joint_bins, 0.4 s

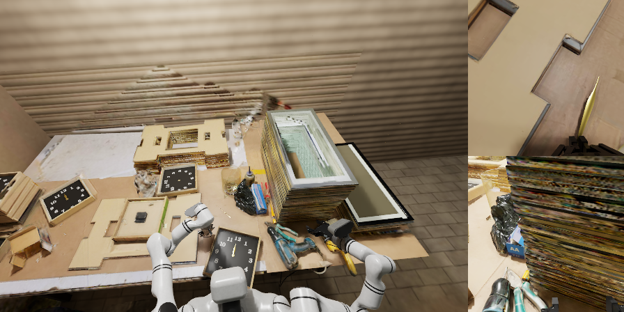R joints -11 74 -35 -99 -84 -94 148, 325 -421 174, 73 30 -62, 38 -92 0, 62. L joints -74 -91 111 78 118 108 -268, 392 129 32, 15 8 -99, 50 -87 1, 7. Camera -68 -17 1131, 69 -4 -72, -8 -100 -3

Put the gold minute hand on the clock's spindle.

128 128 128 128 128 128 128 255 102 132 126 154 97 146 118 7
